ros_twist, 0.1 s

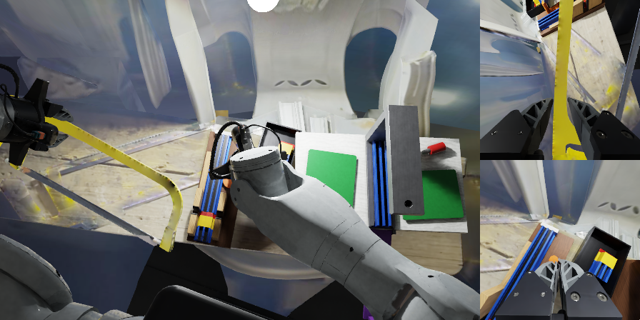R 355 117 49, 36 25 -90, 58 -82 0, 0. L 268 438 159, 33 -22 -92, -94 3 -35, 25. Camera 88 22 992, 27 10 -96, 35 -94 0

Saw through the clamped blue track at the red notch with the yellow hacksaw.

right_twist: {linear: {x: 0.000, y: 0.000, z: 0.000}, angular: {x: 0.00, y: 0.00, z: 0.00}}
right_gripper: {position: 0.000}
left_twist: {linear: {x: -0.039, y: -0.109, z: 0.116}, angular: {x: -0.10, y: -0.59, z: -0.05}}
left_gripper: {position: 0.000}
